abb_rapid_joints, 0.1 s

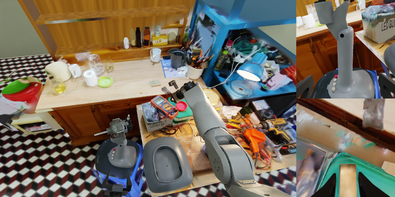R joints -37 1 4 40 36 -38 45, 787 -117 151, 36 32 -88, 61 -79 -4, 32. L joints -39 4 -5 -96 -13 -25 -12, 331 203 126, 99 -1 -11, -3 -97 -22, 89. Torso joints -269. Base. Camera 160 58 929, 63 0 -78, 0 -100 0
T_ROB_R: MoveAbsJ [-37.5,0.9,4.0,39.8,35.8,-37.7,44.9], vmax, fine, tool0;
T_ROB_R: g_MoveTo 31.5;
T_ROB_L: MoveAbsJ [-39.3,4.5,-5.1,-96.2,-13.2,-25.3,-12.3], vmax, fine, tool0;
T_ROB_L: g_MoveTo 89.0;
Set_torso [-269.3];
Set_base [0.0,0.0,0.0];

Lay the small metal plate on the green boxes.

T_ROB_R: MoveAbsJ [-37.1,0.9,4.4,42.4,35.9,-39.7,46.2], vmax, fine, tool0;
T_ROB_R: g_MoveTo 31.7;
